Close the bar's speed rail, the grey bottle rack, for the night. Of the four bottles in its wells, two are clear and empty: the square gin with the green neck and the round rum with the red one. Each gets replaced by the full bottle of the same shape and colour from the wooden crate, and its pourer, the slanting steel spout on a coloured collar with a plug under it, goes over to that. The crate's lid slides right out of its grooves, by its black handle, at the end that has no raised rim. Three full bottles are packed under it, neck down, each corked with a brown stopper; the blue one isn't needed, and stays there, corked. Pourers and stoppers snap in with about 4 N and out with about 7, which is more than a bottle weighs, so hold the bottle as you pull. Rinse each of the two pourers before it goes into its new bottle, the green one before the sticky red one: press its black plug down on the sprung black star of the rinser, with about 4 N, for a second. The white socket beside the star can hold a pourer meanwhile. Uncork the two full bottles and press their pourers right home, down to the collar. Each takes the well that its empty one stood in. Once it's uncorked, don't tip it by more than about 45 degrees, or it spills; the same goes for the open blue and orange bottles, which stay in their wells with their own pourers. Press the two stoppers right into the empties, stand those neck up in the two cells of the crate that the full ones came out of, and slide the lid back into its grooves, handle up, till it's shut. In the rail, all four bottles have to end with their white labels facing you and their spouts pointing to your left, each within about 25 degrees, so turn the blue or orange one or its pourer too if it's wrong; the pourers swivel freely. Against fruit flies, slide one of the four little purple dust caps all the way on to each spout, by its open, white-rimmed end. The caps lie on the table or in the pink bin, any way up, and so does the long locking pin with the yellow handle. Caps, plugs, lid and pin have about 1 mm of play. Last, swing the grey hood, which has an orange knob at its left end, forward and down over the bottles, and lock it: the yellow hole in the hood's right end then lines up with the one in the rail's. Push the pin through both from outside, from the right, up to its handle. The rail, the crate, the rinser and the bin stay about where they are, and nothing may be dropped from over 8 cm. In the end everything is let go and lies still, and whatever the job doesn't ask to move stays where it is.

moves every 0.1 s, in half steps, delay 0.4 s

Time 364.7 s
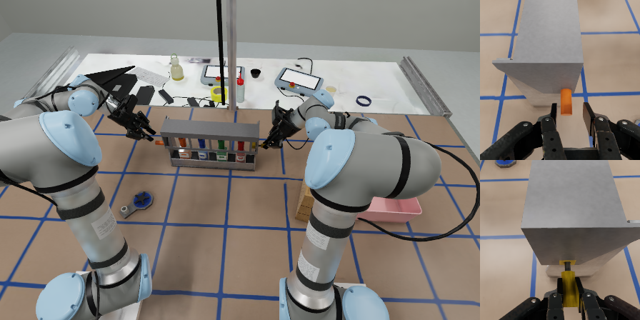C551 R529703435443582504506500600018 L414692436564577496494500400036

R494498501
R494498501
R492498501
R492498501
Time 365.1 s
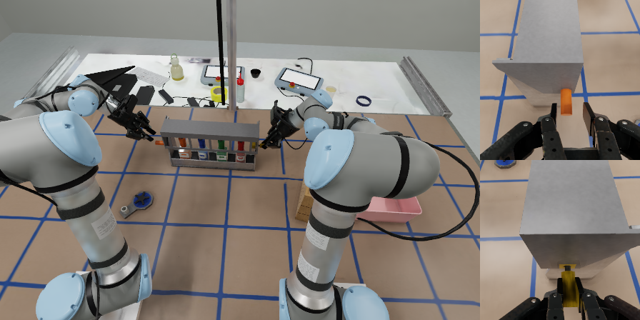C551 R528703435443582504506500600018 L414692436564577496494500400036

R492498501
R492498501
R492498501
R494498501
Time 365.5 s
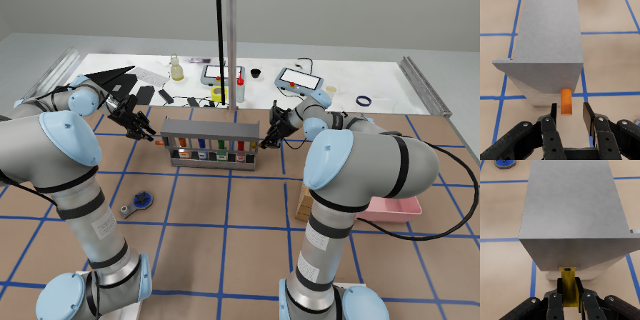C551 R527703435443582503506500600018 L414692436564577496494500400036

R496498501
R496498501
R496498501
R496498501
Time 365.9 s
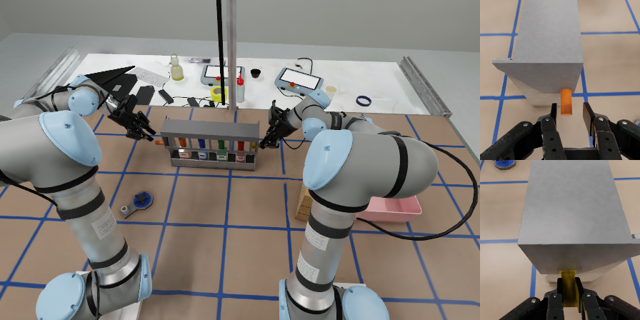C551 R526703435443582503506500600018 L414692436564577496494500400036

R496498501
R496498501
R496498499
R496498499
R496498499
R496498499
R496498499
R496498499
hold
R498498498500500500515
R498498498500500500515
R498498498500500500515
R498498498500500500515
R504490499500500500511
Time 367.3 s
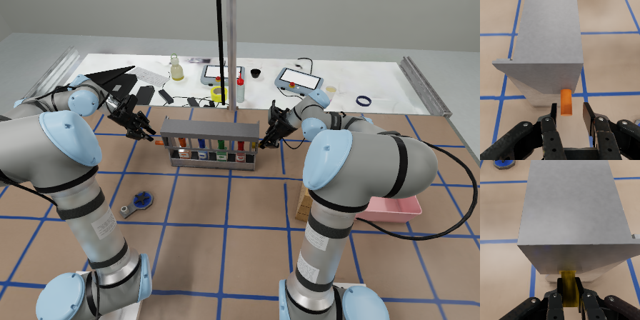C551 R526703435443582504506500600018 L414692436564577496494500400036

R512482500
R518474499
R522466500
R524462500
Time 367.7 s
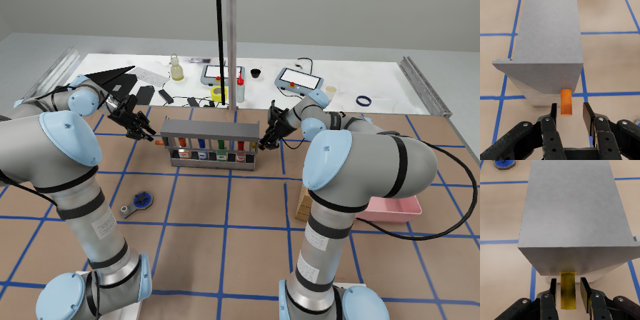C551 R526703435443582503506500600033 L414692436564577496494500400036

R526462499
R526460499
R526460499
R526460499
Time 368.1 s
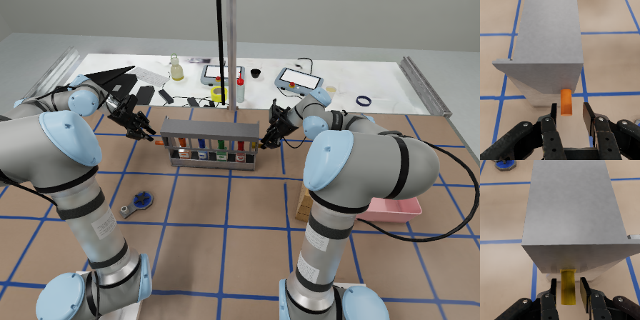C551 R527701435443582503506500600032 L414692436564577496494500400036

R526462499
R520470498
R516478499
R510486500
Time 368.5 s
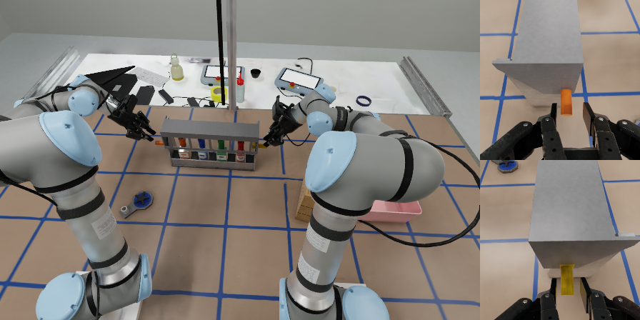C551 R530697435443582503506500600032 L414692436564577496494500400036

R506490499
R504492499
R504494499
R504496499
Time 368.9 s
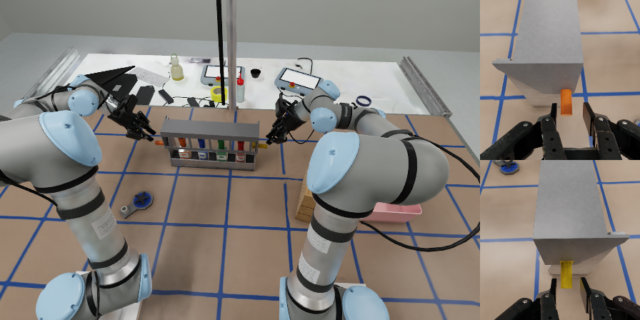C551 R532694435443582503506500600032 L414692436564577496494500400036

hold
hold
hold
hold
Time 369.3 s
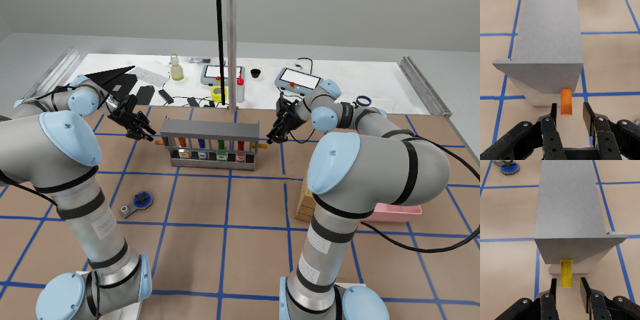C551 R533693435443582503506500600032 L414692436564577496494500400036

hold
hold
hold
hold
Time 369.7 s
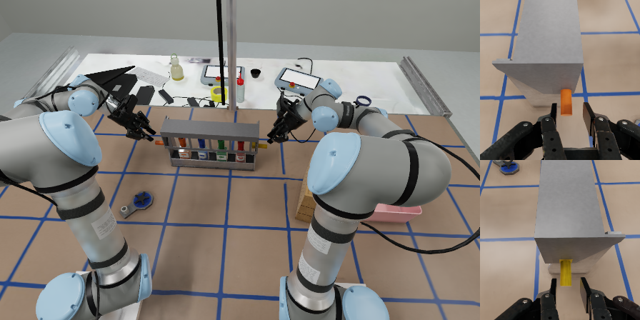C551 R533693435443582504506500600032 L414692436564577496494500400036

hold
hold
hold
hold
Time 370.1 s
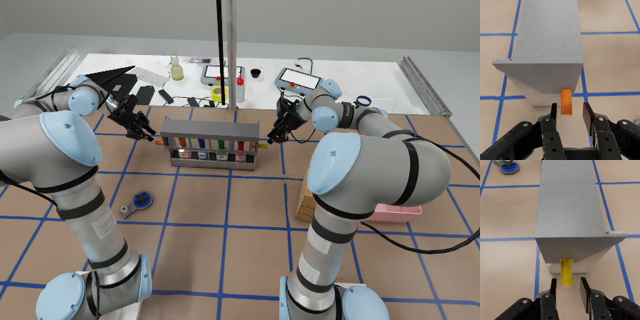C551 R533693435443582504506500600032 L414692436564577496494500400036

hold
hold
hold
hold
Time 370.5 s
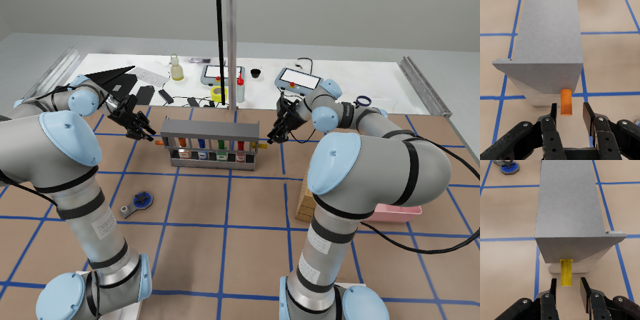C551 R533693435443582504506500600032 L414692436564577496494500400036

hold
hold
hold
hold
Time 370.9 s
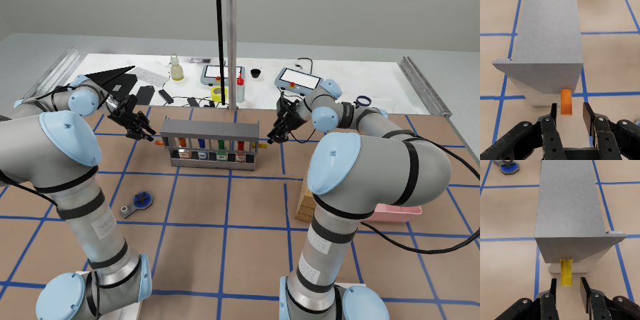C551 R533693435443582504506500600032 L414692436564577496494500400036

done
